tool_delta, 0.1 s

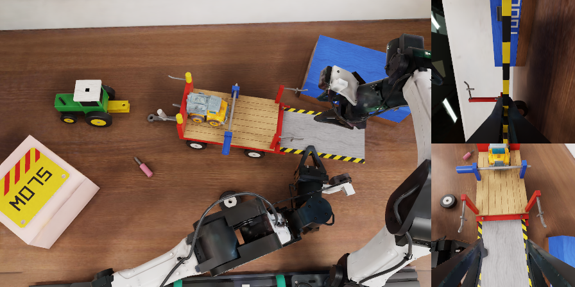R 233 703 355, -67 73 14, 22 1 98, 49. L 236 828 302, 14 2 99, 0 100 -2, 4. Camera 898, 0 93 36, 100 0 0

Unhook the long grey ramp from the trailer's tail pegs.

R500500500500500500501 L487500501501502500496
